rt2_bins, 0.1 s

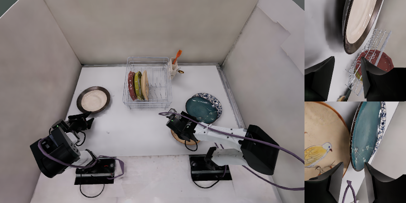R 224 -238 85, 73 -33 -60, 44 -43 78, 39. L 280 381 56, 87 -5 -49, 50 7 87, 47. Camera -105 8 852, 52 -2 -86, -3 -100 0

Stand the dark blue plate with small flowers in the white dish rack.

0 131 126 124 128 127 128 146 128 128 128 128 128 128 122
